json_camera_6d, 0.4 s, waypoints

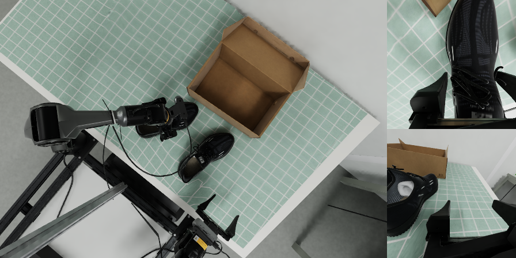R 113 284 742, 64 -64 42, 75 63 -19, 100. L -106 -37 811, 1 4 100, 32 95 -4, 100. Camera 861, 0 -6 -100
{"right": {"position": [0.113, 0.284, 0.742], "rotation": [0.149, -0.438, -0.886, 0.752, 0.632, -0.186], "gripper": 0.100}, "left": {"position": [-0.106, -0.037, 0.811], "rotation": [0.947, -0.321, -0.001, 0.321, 0.946, -0.042], "gripper": 0.100}}

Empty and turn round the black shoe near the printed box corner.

{"right": {"position": [0.113, 0.284, 0.742], "rotation": [0.149, -0.438, -0.886, 0.752, 0.632, -0.186], "gripper": 0.100}, "left": {"position": [-0.108, -0.036, 0.814], "rotation": [0.945, -0.324, 0.036, 0.325, 0.944, -0.054], "gripper": 0.045}}
